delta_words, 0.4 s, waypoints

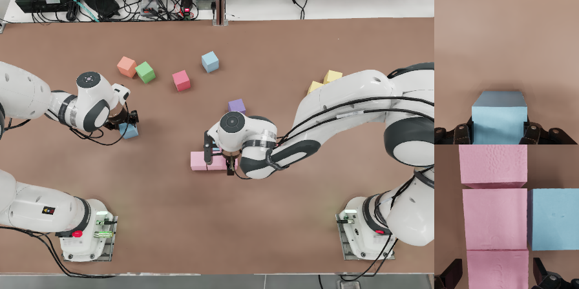R 41 1002 312, 1 100 -2, -2 2 100, 86. L -394 1000 458, 0 100 0, 95 0 31, 53. Camera 1039, -1 94 35, 100 1 0

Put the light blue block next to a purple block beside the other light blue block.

R right 1 up 3 tipaway 1 tipleft 1 L up 2 near 1 close 41
